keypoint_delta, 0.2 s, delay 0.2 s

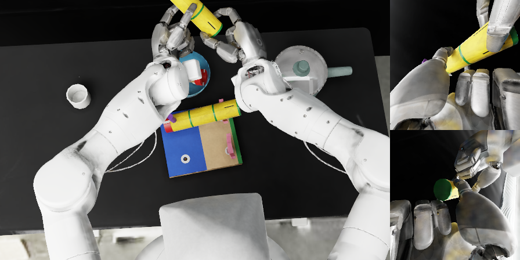R 38 1008 545, -77 41 49, -53 1 -85, 46, tips -60 -64 200, -57 -122 200, -30 -76 98, -10 -80 92, 9 -86 81. L -13 963 574, 66 -30 69, -28 75 59, 45, tips -49 70 195, -50 126 196, -25 80 96, -5 82 91, 13 87 82. Camera 1283, 0 96 26, 100 0 0

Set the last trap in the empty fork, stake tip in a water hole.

R501500500495500493504500508m500500500 L500500500493520516507480484t495489501i496510501m500500500
